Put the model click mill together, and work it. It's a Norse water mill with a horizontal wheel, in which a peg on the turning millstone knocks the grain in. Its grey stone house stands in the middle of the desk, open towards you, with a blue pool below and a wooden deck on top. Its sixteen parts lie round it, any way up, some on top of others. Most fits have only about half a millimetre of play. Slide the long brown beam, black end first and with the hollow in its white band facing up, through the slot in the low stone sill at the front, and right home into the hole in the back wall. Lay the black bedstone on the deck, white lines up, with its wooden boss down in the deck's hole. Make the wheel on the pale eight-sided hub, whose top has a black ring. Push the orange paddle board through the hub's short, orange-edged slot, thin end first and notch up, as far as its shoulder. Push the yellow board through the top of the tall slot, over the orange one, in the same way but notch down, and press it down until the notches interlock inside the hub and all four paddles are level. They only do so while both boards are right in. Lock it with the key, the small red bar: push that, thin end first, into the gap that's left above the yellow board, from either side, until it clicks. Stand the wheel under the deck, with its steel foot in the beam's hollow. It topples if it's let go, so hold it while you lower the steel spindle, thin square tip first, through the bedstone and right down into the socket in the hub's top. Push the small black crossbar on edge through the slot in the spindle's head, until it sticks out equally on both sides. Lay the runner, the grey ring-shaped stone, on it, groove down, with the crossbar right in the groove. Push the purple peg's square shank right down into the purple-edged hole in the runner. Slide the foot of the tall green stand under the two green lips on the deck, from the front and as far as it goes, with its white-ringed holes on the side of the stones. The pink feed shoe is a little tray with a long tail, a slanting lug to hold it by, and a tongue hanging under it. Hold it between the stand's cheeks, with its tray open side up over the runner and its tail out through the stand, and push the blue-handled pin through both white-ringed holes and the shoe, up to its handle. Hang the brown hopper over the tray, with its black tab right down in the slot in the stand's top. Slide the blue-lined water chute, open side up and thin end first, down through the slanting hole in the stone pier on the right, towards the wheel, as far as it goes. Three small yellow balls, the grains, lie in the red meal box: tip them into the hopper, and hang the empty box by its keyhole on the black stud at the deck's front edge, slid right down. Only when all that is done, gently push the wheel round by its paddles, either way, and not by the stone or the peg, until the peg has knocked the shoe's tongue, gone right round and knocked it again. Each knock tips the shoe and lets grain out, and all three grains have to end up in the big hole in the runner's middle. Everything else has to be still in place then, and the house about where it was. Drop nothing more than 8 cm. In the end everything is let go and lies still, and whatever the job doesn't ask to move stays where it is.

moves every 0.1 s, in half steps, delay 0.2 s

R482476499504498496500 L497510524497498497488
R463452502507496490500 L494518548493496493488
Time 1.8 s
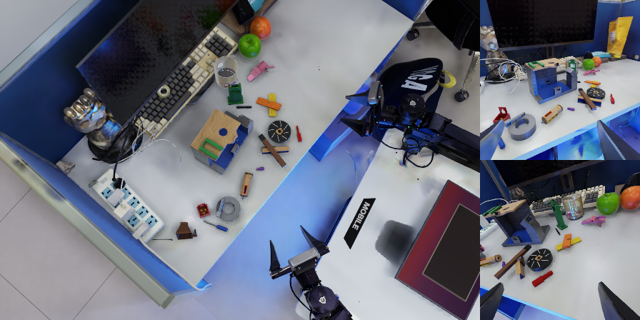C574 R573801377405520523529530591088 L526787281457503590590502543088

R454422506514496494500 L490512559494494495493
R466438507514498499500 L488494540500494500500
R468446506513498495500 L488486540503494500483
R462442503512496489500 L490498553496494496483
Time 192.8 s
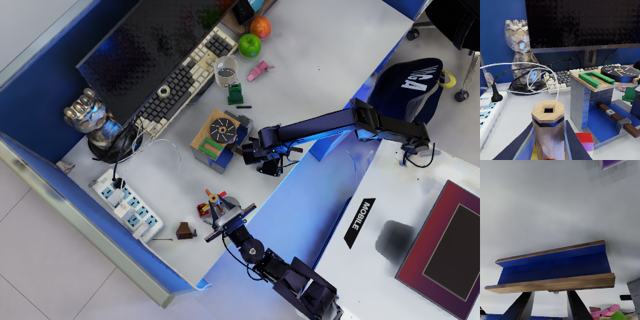C574 R525830361513589543403502526029 L477796306441498580580502560026

R496502504
R497504506
R496506504
R494500503
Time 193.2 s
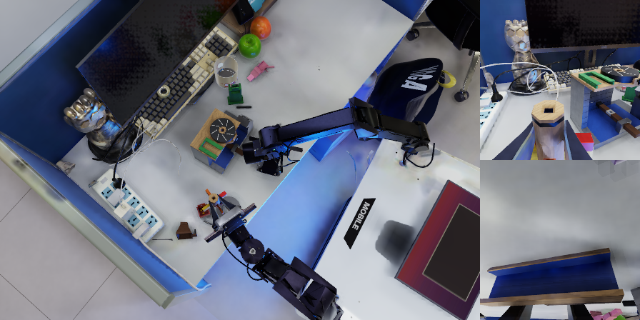C574 R526833362513589543403502526029 L477796306441498580580502559026

R494500500
R496500499499500501470
R496500499499500501470
R499500499499500501485
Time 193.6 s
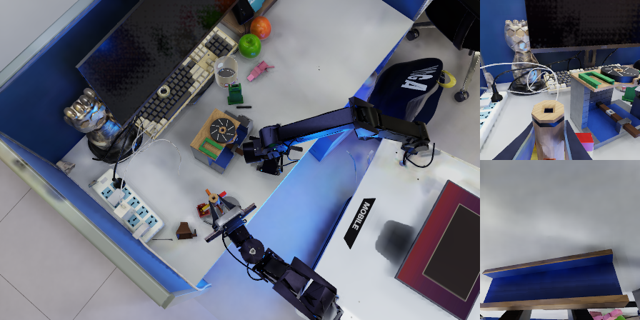C574 R525833363513589543403501525022 L477796306441498580580502559026

R499500499499500501489
R499500499499500501489
R499500499499500501489
hold
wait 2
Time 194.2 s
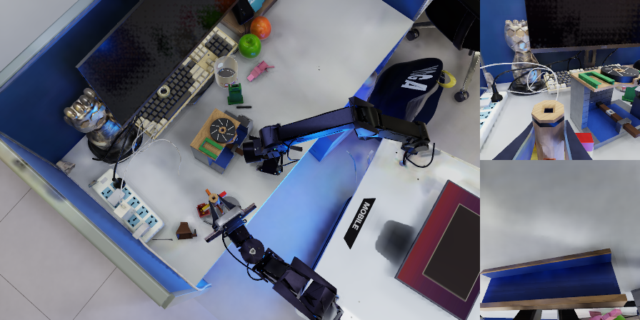C574 R525833363512589543403501525012 L477796306441498580580502559026

hold
R500494497
R504488496500498497490
R501486496
R501482499
R503482500
R504482501
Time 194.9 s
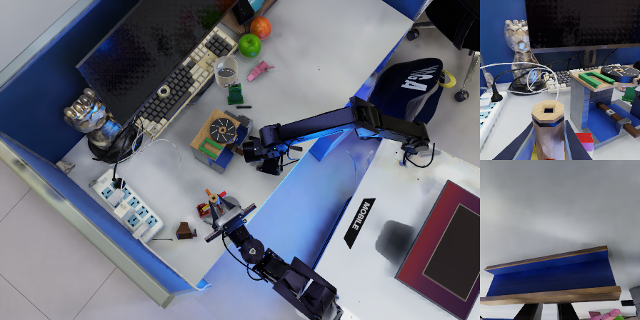C574 R525832363512590542403501525012 L477796306441498580580502559026

R503478500
R500474500
R492456500493504507490
R486438501484508512490
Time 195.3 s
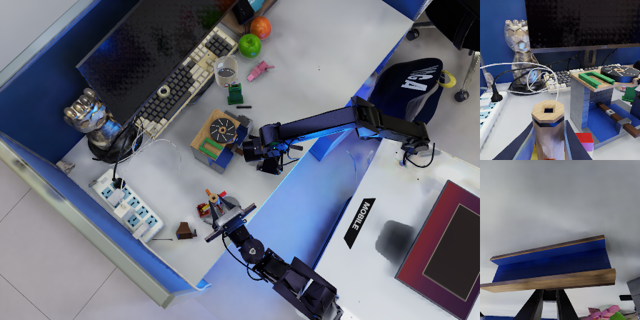C574 R525830362512590542403502525012 L477796306441498580580502559026

R480426501475512518490
R479428500471512520490
R483442495474512517490 L517508523
R487452494477510514490 L533518547
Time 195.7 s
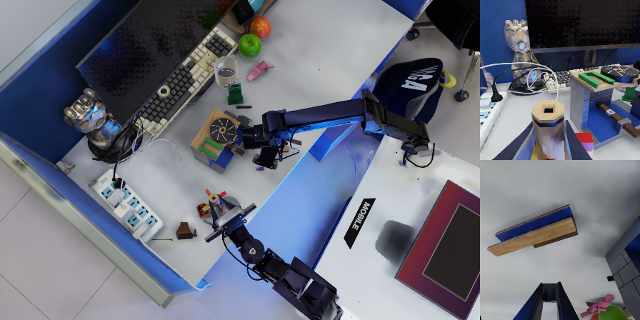C574 R521819362505595530405496531012 L477796306441498580580502559026

R490460493478510512490 L544524559
R493472496488508508490 L523516534
R490472496486508509490 L521514533
R488468495484508512490 L528520544
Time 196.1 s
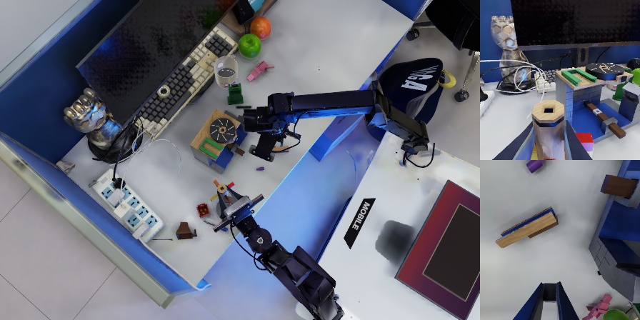C574 R518811362498599515408493538012 L483799315442498581581501558026

R484460497478510515490 L541526556
R480456498478512518490 L538524553
R481458494477512517490 L535522554
R481460494478510515490 L535524554
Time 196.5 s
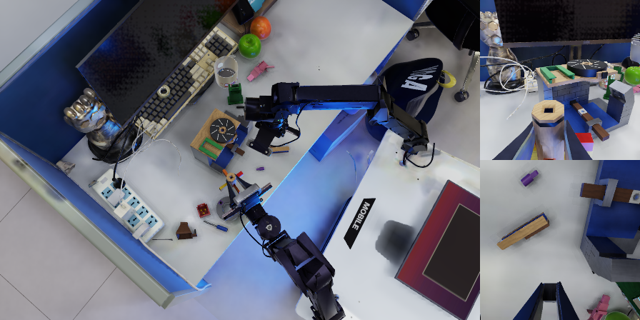C574 R516805362491600504410490543012 L489802324442498581581501558026

R480458492477510517490 L527526557
R478456494475512518490 L517526561
R480460492478512518490 L511524553
R477458493474512520490 L507520525
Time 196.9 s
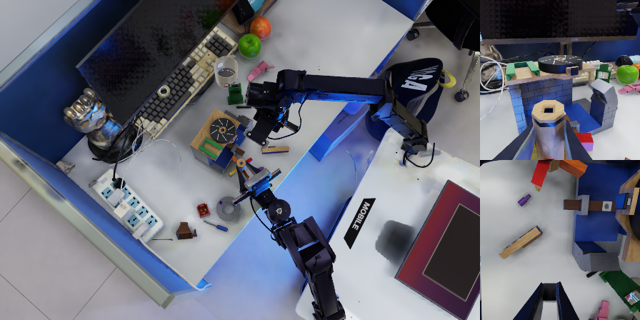C574 R513799361482598491415489551012 L496806336441496581581501559026

R471454490470514521490 L499514504
R467448492466514523490 L497510497
R464446489466514523490 L497510497
R460444488464514524490 L499510499
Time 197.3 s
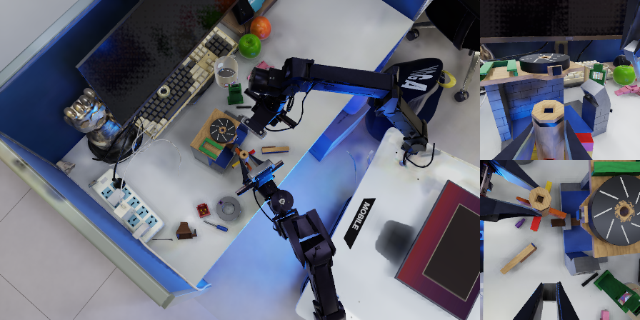C574 R509791361469592477420488560012 L498807341441496581581502559026

R457444488466516526490 L499510499
R451444488465516527490 L499508499
R447446487463514526490 L500504500
R441454487464514524490
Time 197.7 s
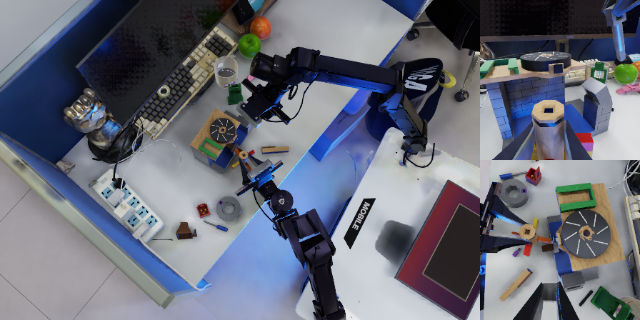C574 R502783360454580463428491569012 L497808341441497581580502559026

R440464489469512523490
R453476490477510517490
R459484492481506512490
R463488490483504509490
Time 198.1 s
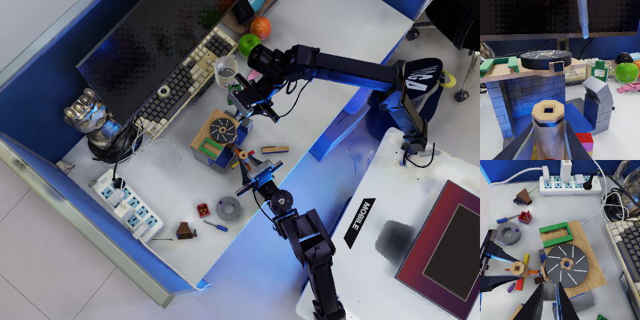C574 R492776358440565453436495577012 L497808341441498580580502560026

R466490490486504509490
R471486493489504509490
R476486491489502509490
R477490490490502508490
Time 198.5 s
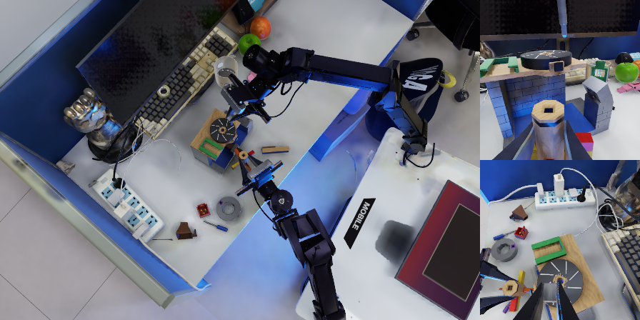C574 R486776358435558451439499579012 L497808341441498580580502560026

R477490490492502506490
R478492491492500506490
R481492491492500506490
R487490494495500506490
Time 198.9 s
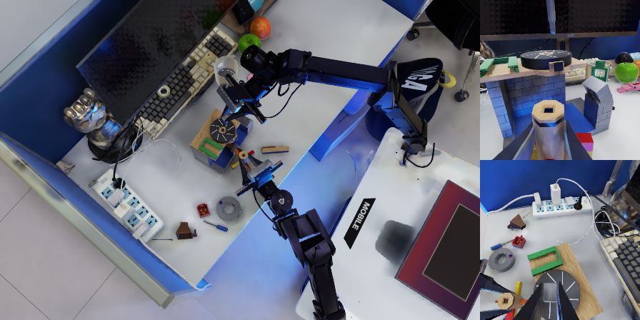C574 R483775357433554450441501580012 L497808341441498580580502560026

R491490495
R494494495
R495494493
R494494495
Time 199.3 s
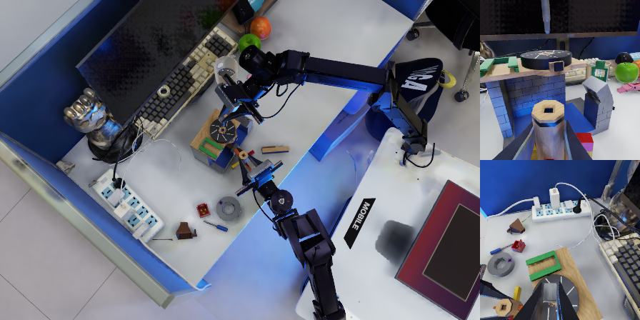C574 R482774357432552449441501581012 L497808341441498580580502560026

R494494495
R496496496
R497496497
R499496499
hold
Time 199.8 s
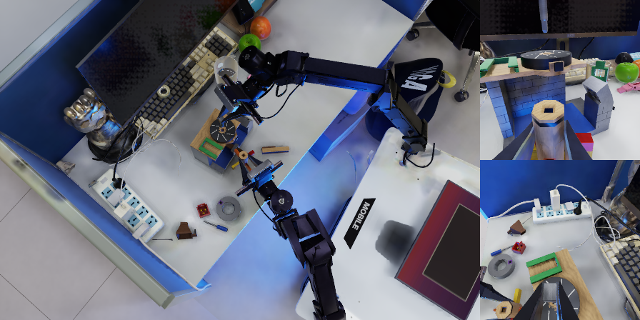C574 R481774356431551448441502580012 L497808341441498580580502560026

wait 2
R500510503 L481500509501502499490
R500518506 L463500520
R502522507501500501490 L459502522
R502516507 L470502521
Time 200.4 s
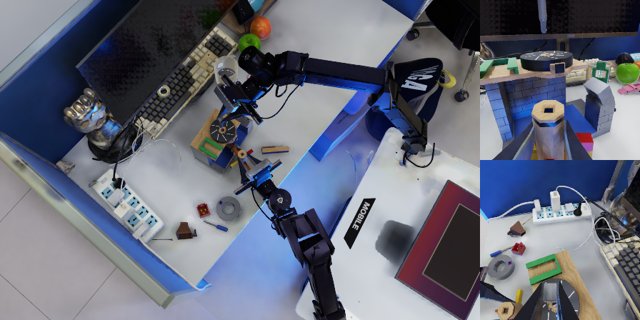C574 R481775356431551448440502580012 L495808342441497580580502560026

R502510504 L477500520
R502504504 L480498519
L480498519
R503494503 L481500518
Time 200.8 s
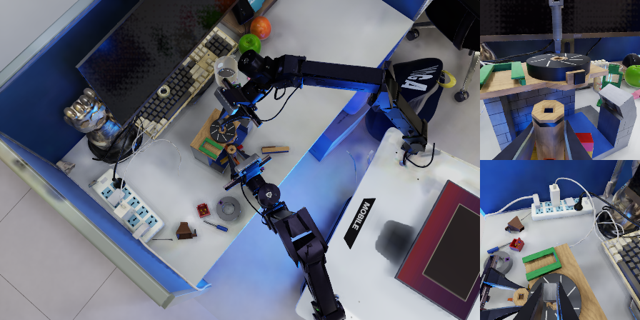C574 R481780357432551448441502580012 L488808346440497580580502560026

R503492503 L484498515
R503492503 L489498515
R503492503 L492496515
R503494503 L494496513
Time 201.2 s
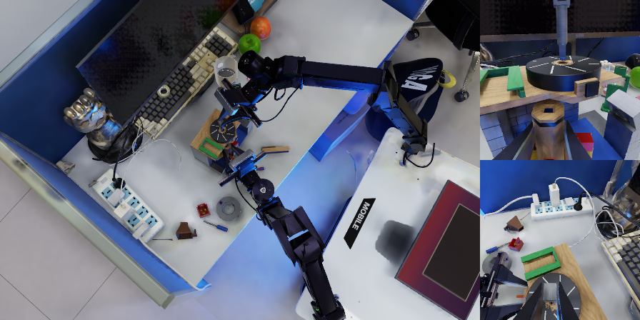C574 R481781357431551448441502580012 L484808349440498580580502560026

R503496503 L498496514
L501494514
L501496514
L498494514
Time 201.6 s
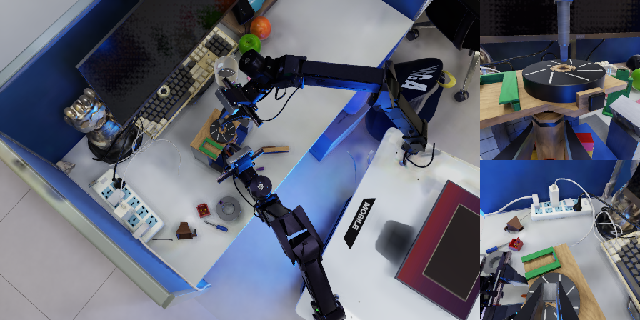C574 R481780357431550448441501580012 L483807351441498580580502559026

L499496516
L499496516
L501498514
L501498514
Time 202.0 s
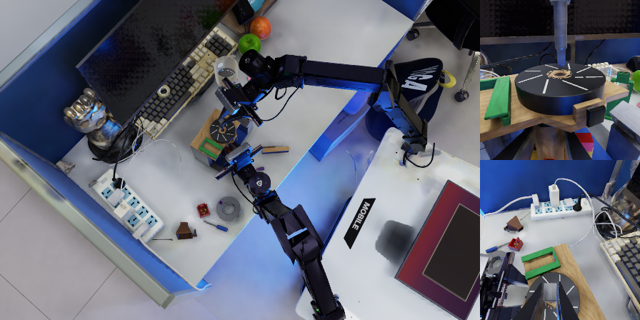C574 R481780357431550448441501580012 L482807353441498581581502559026

L499498516
L499498516
L499498513
L501498514
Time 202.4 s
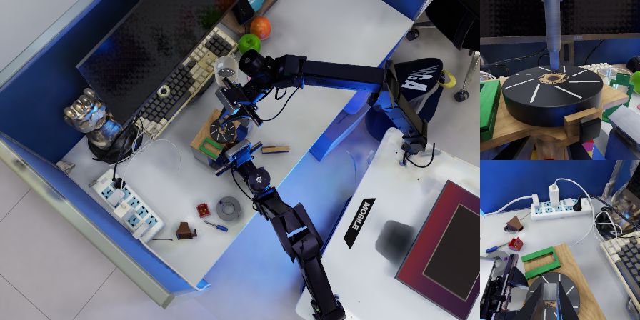C574 R481780357431550448441501580012 L482807356441498581581502559026

L502498510
L502498504
L500496503
L499496501
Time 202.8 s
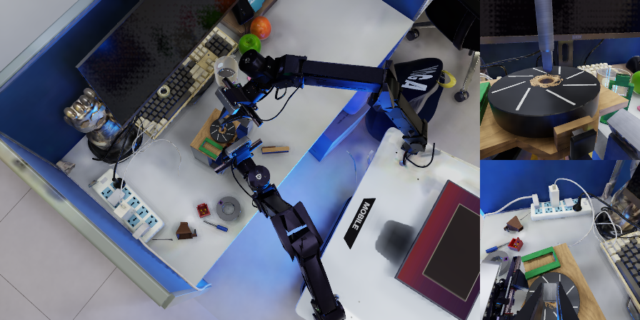C574 R481780357431550448441501580012 L482807358441498581581502559026

L500496503
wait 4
L501502499
L501504499503498500490
L500506500
L500504500
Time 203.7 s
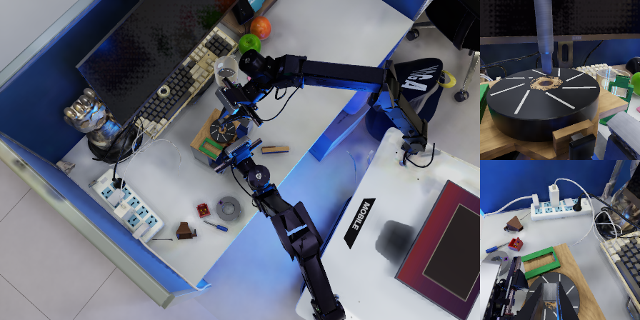C574 R481780357431550448441501580012 L482807358441498581580502559026

L500506500500500500490
L501508499
L501512499497500500490
L501510499
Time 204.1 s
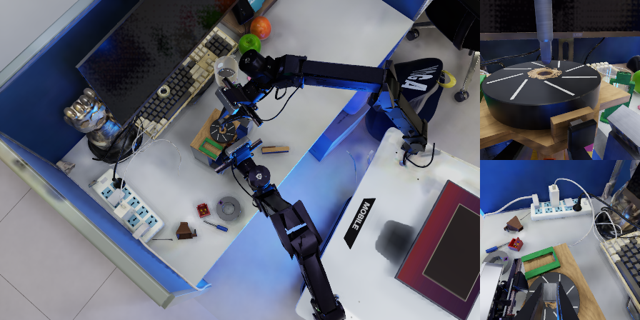C574 R481780357431550448441501580012 L482809358440498580580501560026

L501510499
L501510499
L501510499
L500510497
L501510499
L500510500
L500510500
L500508500
L500508500
L500508500
L500508500
L500508500
L500508500
L500508500
L499506499
L500506500
L500506500
L500506500
L500506500
L500506500
L500506500
L500504500
hold
R500500494501500501490
R499500489502498504490
R499498489
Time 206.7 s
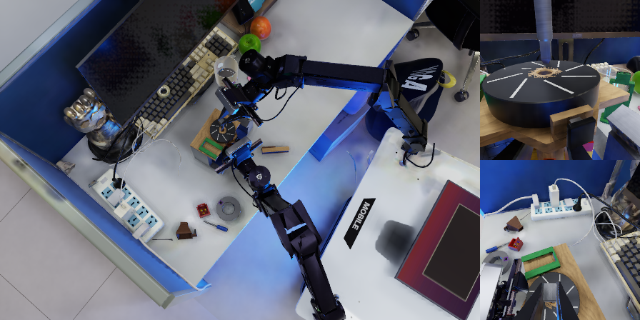C574 R481780357431550448441501580012 L482809358440497580580502560026

R498498496
hold
hold
hold
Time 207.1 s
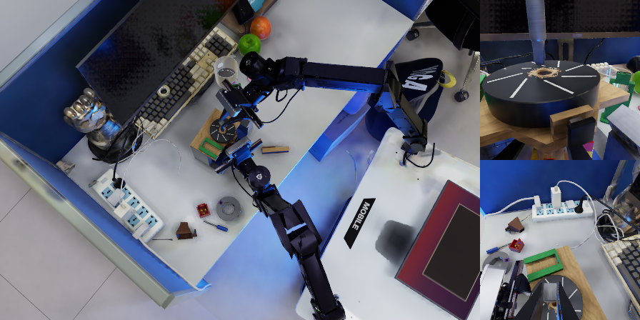C574 R481780356431549448440500580012 L482809358440497580580502560026

R499502507
R498504511501504499490
R499504510
R499504504
R499504504
R499504504
R499504504
R500504503
R499502501
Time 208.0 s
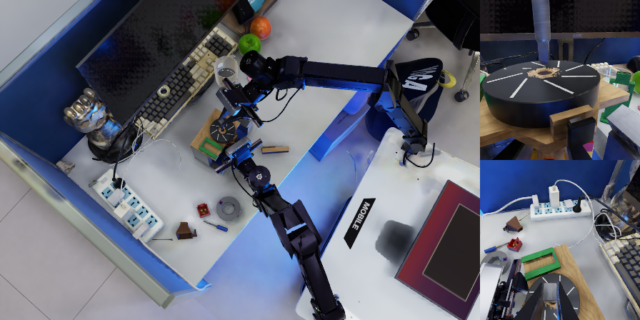C574 R481780357430550449440499580012 L482809358440497580580502560026

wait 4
R501504496
R500508492497498500490
R500510492
R498506493
